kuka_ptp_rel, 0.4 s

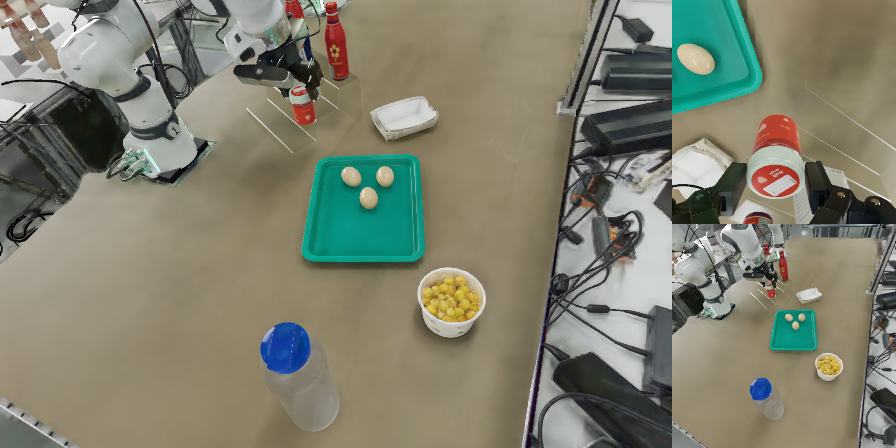R joints 4 -20 4 -152 29 130 74, 386 131 197, -3 36 -93, -100 -9 0, 53. Camera 880 -597 728, -35 55 -76, 90 41 -12

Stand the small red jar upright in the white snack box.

PTP_REL {A1 -1.45, A2 4.63, A3 -0.40, A4 15.53, A5 -3.87, A6 -10.26, A7 4.49}
GRIP(46.3)
